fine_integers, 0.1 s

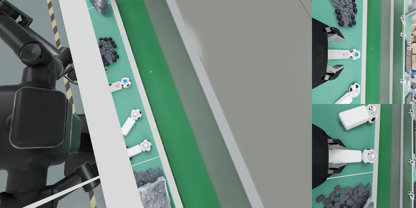R 222 -99 24, 57 21 -79, 34 -94 -1, 48. L 125 340 140, 57 15 -81, 26 -97 0, 79. Camera 387 -102 1158, 1 26 -97, 100 -5 0
22151,-9924,2393,-28253,-4924,-9574,4802,12457,34025,14006,-28928,-3855,-9355,7882

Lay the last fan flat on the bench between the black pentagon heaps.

22366,-9858,2490,-28196,-5036,-9659,2680,12448,34017,14003,-28930,-3863,-9378,8018
